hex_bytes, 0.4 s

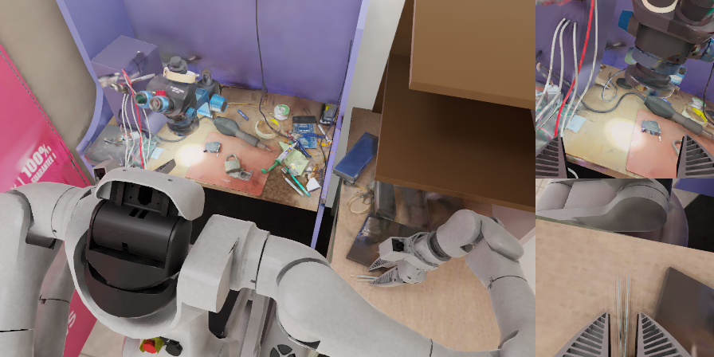R 288 977 395, -37 93 8, 6 -7 100, 28. L -327 847 670, 21 41 89, 95 -30 -9, 119. Camera 993, 0 80 59, 100 0 0

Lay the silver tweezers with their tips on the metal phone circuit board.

7E67F7835800800800C5980080080080080080001B
